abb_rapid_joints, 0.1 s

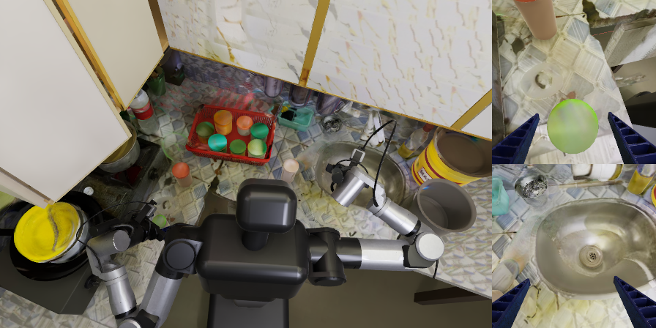R joints -3 -92 -24 -145 -65 90 -12, 358 -373 207, 63 -27 -73, -39 -92 0, 103. L joints 48 25 69 -141 104 88 137, 139 368 112, 56 -33 -76, -50 -86 0, 86. Camera -193 20 1269, 47 1 -88, 5 -100 1
T_ROB_R: MoveAbsJ [-3.3,-91.7,-23.7,-145.4,-65.5,89.7,-12.2], vmax, fine, tool0;
T_ROB_R: g_MoveTo 102.9;
T_ROB_L: MoveAbsJ [48.1,24.8,68.7,-141.2,103.7,87.8,136.9], vmax, fine, tool0;
T_ROB_L: g_MoveTo 86.2;

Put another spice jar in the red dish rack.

T_ROB_L: g_MoveTo 81.5;
